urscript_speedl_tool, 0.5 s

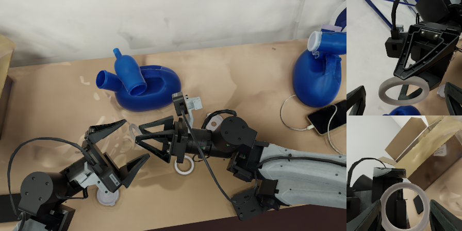R -49 538 203, -99 -10 9, -1 71 70, 56. L -72 536 186, 83 -17 53, 51 62 -60, 90. Camera 803, 2 91 42, 100 -3 0

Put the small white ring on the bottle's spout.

speedl(in_tool([0.000, 0.000, 0.000, 0.00, 0.00, 0.00]), a=5) # right
rq_move(215) # right
speedl(in_tool([-0.001, 0.001, 0.009, 0.01, 0.00, 0.00]), a=5) # left
rq_move(20) # left
